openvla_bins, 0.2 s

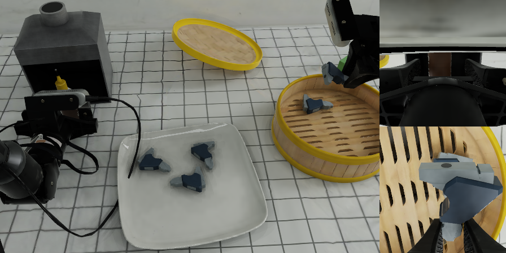R 282 -85 627, -19 49 85, -3 -87 49, 15. L -243 -41 705, -3 -57 82, -100 3 -2, 74. Camera 527, -1 -68 -74

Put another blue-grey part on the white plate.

123 122 119 124 130 165 0 128 128 128 128 128 128 190
